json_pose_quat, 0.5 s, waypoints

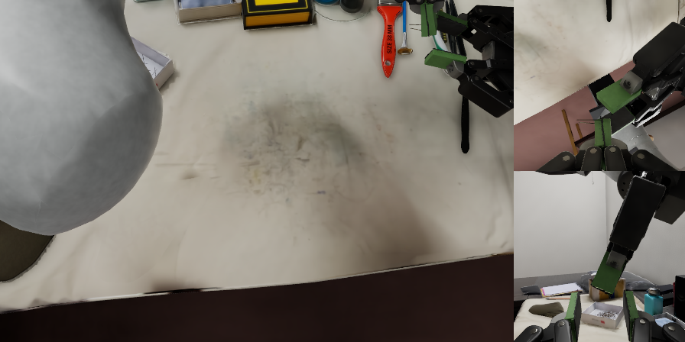R 417 -227 231, 17 95 27, 98 -18 0, 44. L 426 -209 252, -47 -27 -84, -14 -92 37, 0. Camera -10 -3 841, 39 -2 -92, 0 -100 2
{"right": {"position": [0.417, -0.227, 0.231], "rotation": [0.510, -0.462, -0.389, -0.612], "gripper": 0.044}, "left": {"position": [0.426, -0.209, 0.252], "rotation": [0.167, 0.952, -0.115, -0.229], "gripper": 0.000}}

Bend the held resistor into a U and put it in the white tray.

{"right": {"position": [0.410, -0.258, 0.246], "rotation": [0.513, -0.459, -0.389, -0.612]}, "left": {"position": [0.433, -0.130, 0.228], "rotation": [0.140, 0.964, -0.117, -0.195]}}
